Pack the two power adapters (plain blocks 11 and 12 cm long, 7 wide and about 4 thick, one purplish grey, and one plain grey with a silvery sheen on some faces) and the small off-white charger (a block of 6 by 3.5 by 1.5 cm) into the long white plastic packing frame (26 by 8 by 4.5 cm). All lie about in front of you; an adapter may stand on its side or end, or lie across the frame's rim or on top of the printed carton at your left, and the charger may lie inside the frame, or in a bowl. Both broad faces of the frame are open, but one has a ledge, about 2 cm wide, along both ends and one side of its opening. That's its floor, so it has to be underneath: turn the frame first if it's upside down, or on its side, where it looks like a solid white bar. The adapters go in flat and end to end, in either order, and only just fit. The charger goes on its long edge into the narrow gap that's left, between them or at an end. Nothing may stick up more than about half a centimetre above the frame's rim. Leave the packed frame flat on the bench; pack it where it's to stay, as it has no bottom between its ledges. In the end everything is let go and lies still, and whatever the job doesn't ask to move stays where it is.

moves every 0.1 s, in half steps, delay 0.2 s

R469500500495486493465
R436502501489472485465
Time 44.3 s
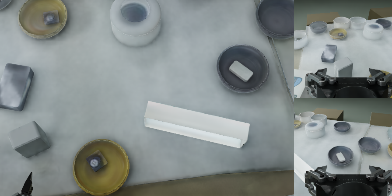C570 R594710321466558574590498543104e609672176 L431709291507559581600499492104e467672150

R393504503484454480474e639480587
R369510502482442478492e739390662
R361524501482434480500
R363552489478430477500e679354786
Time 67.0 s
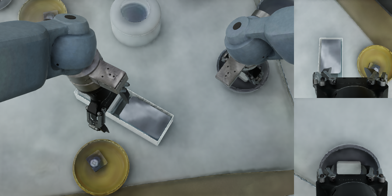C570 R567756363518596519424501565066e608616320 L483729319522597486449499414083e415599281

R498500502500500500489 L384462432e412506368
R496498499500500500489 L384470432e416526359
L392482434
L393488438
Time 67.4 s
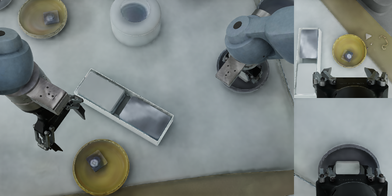C570 R567756363518597519424501565062e609616319 L458720306521597486448499415083e398596257

L416496451
L442500467e477538425
L473500484e487528458
L495500495
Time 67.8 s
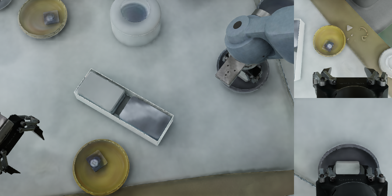C570 R567756363518596519424501565062e609616319 L440718295522597486448499414083e389601236

hold
hold
hold
R500472500
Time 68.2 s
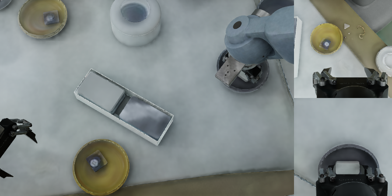C570 R567756363518596519424501565062e609616319 L437718294522597486449499414083e387604231

R498442500
R480412496506510511490
R460400485511518523490
R433424471516528540490e593500449
R412456461520536551490e596544443
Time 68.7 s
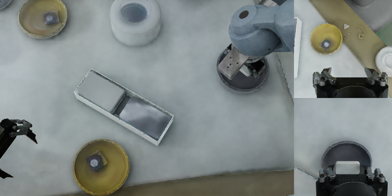C570 R565743362514597521428495569062e615611316 L437718293522597486448499414083e387604231

R411480448512538556490
R408484445510536557490
R410486452508536557490
R411492448504534558490
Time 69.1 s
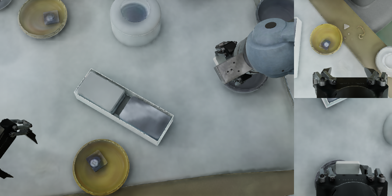C570 R548733357486593534457463582062e632617305 L437718293522597486448499414083e387604231

R412496452499534561490
R414500453495532562490
R416508453491528561490
R418512454488526563490
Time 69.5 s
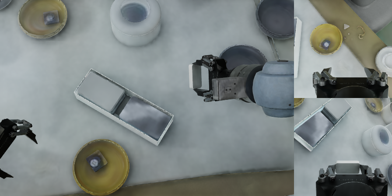C570 R529730348457579544499451587062e641633295 L437718293522597486448499414083e387604231

R421520456484524562490
R421526458483522562490
R426532464481518561490e475594474
R428538462477514558490e466600468
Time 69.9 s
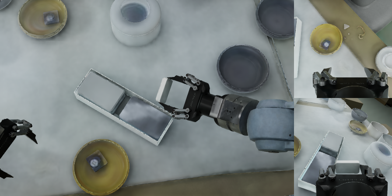C570 R509730339432556548535467588062e641648290 L437718293522597486448499414083e387604231

R452536475482512543490
R467532483487508530490
R487520495493504513490
R500514500
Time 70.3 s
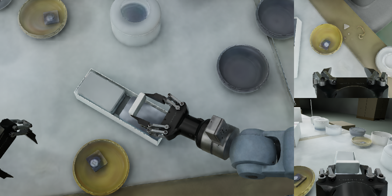C570 R495735332419533549550496586062e635664286 L437718293522597486448499414083e387604231

R503504503
R503502503
R503502503
R503502503
R503502503
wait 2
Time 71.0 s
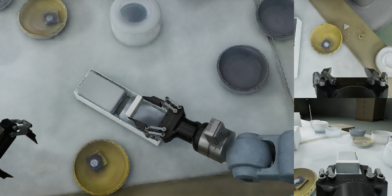C570 R494736332419532549551499586062e633667285 L437718293522597486448499414083e387604231

hold
R486502509502500502490
R473504519
R464506523503500505490
R466506525
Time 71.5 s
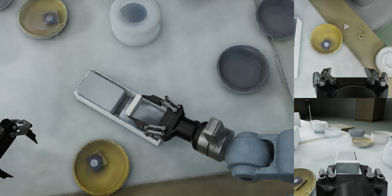C570 R493737333419531549552499586062e632668286 L437718293522597486448499414083e387604231

R475512519
R482514517502500502490
R490520508
R495524503
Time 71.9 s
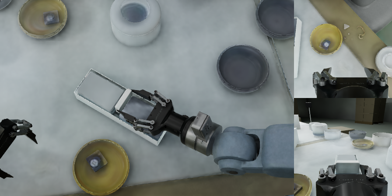C570 R487738337418528550552499586062e626671288 L437718293522597486448499414083e387604231

R498524498
R497524497e492518488
R497528495e491520486
R498530498
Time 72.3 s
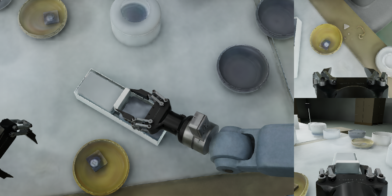C570 R486742339418527550552499586062e624674288 L437718293522597486448499414083e387604231

R500518498
R500508498
hold
R497502497
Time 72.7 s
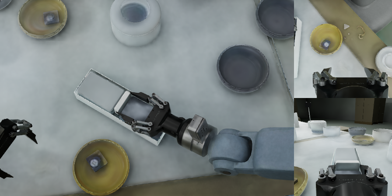C570 R486746339418528550552499585062e623676286 L437718293522597486448499414083e387604231

R497500497
R497500495
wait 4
R498500500500500500514
R500500500500500500506
hold
hold
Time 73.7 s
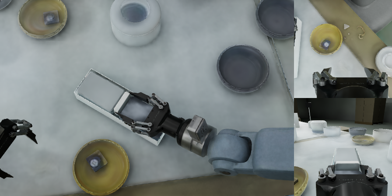C570 R485747338418528550552499586066e622677286 L437718293522597486448499414083e387604231

hold
hold
R516476491
R531452480
R546422469
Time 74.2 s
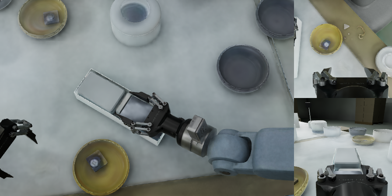C570 R486746338418528550552499586068e624675286 L437718293522597486448499414083e387604231

R551402462
R542416468e563454466
R526436475e544470469
R511468486
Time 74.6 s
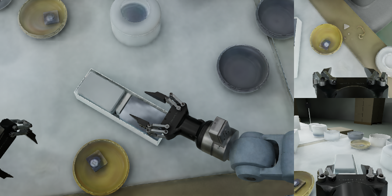C570 R496732333418528550552499585068e635667282 L437718293522597486448499414083e387604231

R501488494
hold
hold
hold
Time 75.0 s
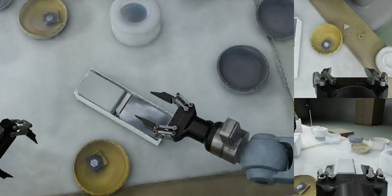C570 R499726330418528550552499586068e640663279 L437718293522597486448499414083e387604231

hold
hold
hold
hold
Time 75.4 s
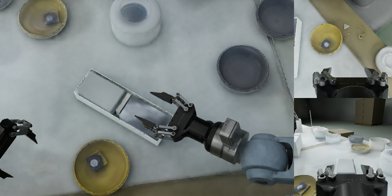C570 R499726330418528550552499586068e640663279 L437718293522597486448499414083e387604231

hold
hold
hold
hold
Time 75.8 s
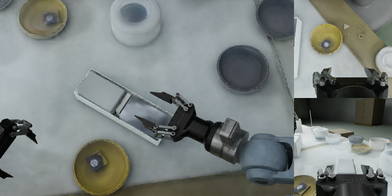C570 R499726330418528550552499586068e640663279 L437718293522597486448499414083e387604231

hold
hold
hold
hold
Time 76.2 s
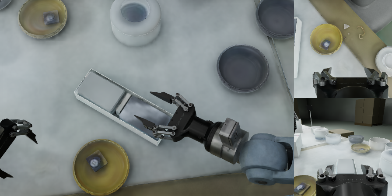C570 R499726330418528550552499586068e640663279 L437718293522597486448499414083e387604231

done
